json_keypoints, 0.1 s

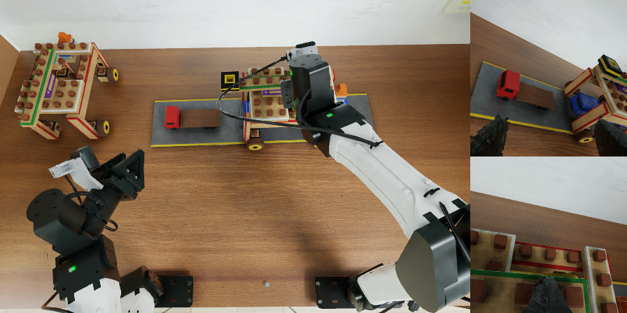R 482 -116 224, 86 -9 -51, 4 -97 24, 0. L 272 264 236, 93 -27 -25, -9 -83 55, 60. Camera 60 36 785, 36 1 -93, 0 -100 -1
{"right": {"points": [379.2, -106.0, 285.3, 481.5, -106.8, 221.7, 482.3, -126.2, 226.5]}, "left": {"points": [160.5, 296.3, 265.5, 268.7, 231.4, 257.7, 275.7, 297.5, 213.6]}}

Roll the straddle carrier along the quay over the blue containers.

{"right": {"points": [378.8, -106.5, 290.9, 482.3, -107.0, 229.3, 483.1, -126.4, 234.0]}, "left": {"points": [160.6, 296.5, 265.8, 268.8, 231.3, 258.1, 275.9, 297.8, 213.7]}}
